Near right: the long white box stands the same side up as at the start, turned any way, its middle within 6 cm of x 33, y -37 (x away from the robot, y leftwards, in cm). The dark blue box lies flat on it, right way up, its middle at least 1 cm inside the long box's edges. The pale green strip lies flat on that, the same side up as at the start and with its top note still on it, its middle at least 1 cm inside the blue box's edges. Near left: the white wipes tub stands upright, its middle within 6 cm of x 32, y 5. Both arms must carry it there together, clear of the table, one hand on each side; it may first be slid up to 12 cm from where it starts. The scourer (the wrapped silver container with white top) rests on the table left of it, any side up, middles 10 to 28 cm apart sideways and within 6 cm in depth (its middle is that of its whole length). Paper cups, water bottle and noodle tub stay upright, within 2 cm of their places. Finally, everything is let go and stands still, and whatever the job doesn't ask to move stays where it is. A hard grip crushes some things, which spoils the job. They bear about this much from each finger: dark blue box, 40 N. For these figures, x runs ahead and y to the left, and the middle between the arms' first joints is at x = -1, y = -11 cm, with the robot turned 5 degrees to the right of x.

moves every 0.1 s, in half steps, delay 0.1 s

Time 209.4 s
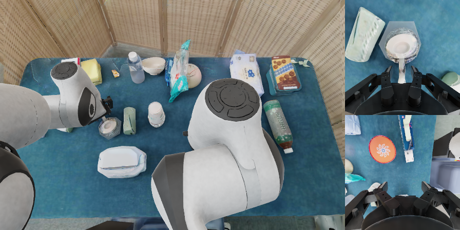C569 R522643279500600500502500400085e555545170 L431701329500600500416500445046e436557248

hold
hold
hold
hold
hold
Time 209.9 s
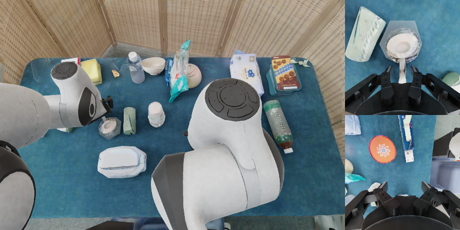C569 R521642279500600500502500400085e555545170 L431701330500600500416500445046e436557248

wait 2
L500500500498500499460
L500500500498500499460
L498498499498500499460
L498498499498500499467
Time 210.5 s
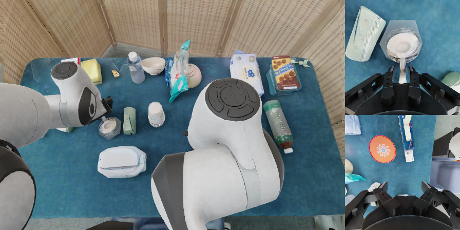C569 R521642279500600500502500400085e555545170 L431702330500600500416500445024e436557248

L499498497498500499476
L501498498497500501485
L502498497497500501490
L502498497499500502490
